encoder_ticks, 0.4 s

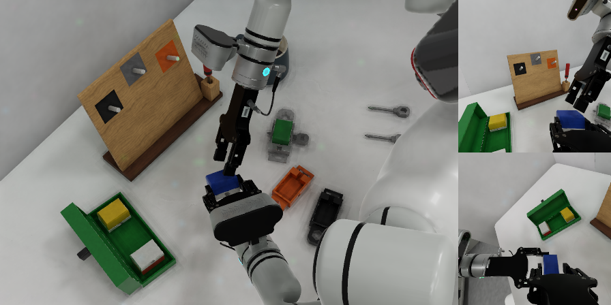R joints 61 111 74 47 83 -74 -209, 317 81 148, -19 61 -77, 77 -40 -50, 45. L joints 28 -105 -44 -105 13 6 160, 292 108 117, 77 -39 -50, -45 -89 0, 48. Camera -31 463 1079, 33 -37 -87, -75 -66 0
2743,3311,2889,2581,2989,1209,-335,45,2369,848,1546,848,2197,2120,3866,48

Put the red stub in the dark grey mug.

2751,3325,2889,2551,2990,1217,-354,46,2369,848,1546,848,2197,2120,3866,36
